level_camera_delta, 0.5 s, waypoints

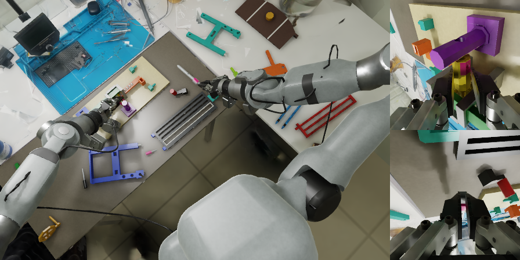R 20 1022 449, -60 69 39, -67 -18 -72, 9. L -266 1010 383, 30 67 67, -50 71 -49, 19. Camera 1074, 0 96 26, 100 0 0

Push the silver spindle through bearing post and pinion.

R423475417444501558491 L500500500500500500481
